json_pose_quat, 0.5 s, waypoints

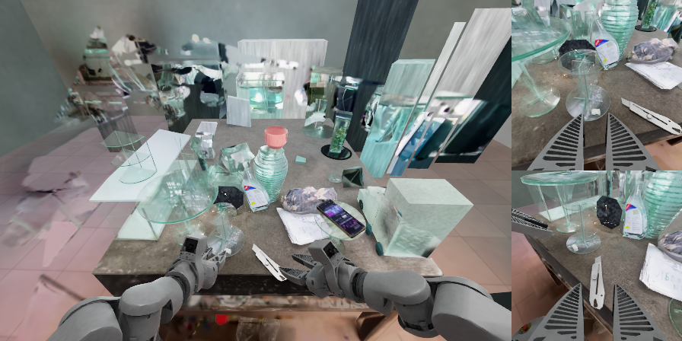R 406 -77 109, 57 50 -65, 66 -75 -1, 53. L 436 154 122, 74 -17 -65, -23 -97 0, 37. Base. Camera 57 24 725, 81 0 -59, 0 -100 -1
{"right": {"position": [0.406, -0.077, 0.109], "rotation": [0.149, -0.851, -0.319, -0.389], "gripper": 0.053}, "left": {"position": [0.436, 0.154, 0.122], "rotation": [0.047, 0.902, -0.107, 0.416], "gripper": 0.037}, "base": [0.000, 0.000, 0.000]}

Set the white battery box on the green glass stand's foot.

{"right": {"gripper": 0.055}, "left": {"position": [0.436, 0.155, 0.123], "rotation": [0.047, 0.901, -0.107, 0.417], "gripper": 0.038}, "base": [0.000, 0.000, 0.001]}
